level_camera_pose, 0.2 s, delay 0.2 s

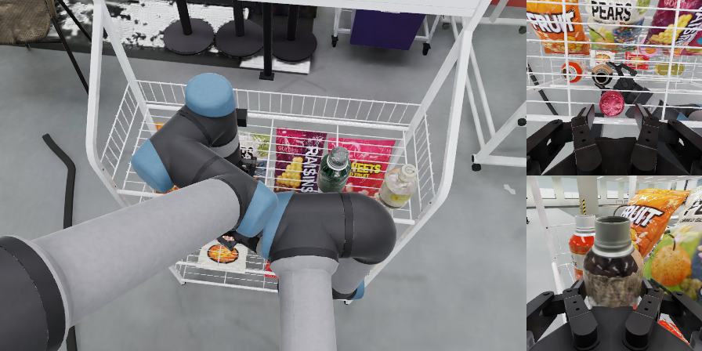R -120 1016 419, -77 26 59, 61 0 79, 65. L -85 761 397, 0 100 0, 100 0 -8, 53. Camera 1071, -1 88 47, 100 1 0
R470754355423526559561500579065 L479690349500600500600500492053

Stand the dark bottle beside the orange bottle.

R470755355423526558560500580080 L481688348506600508599495486085
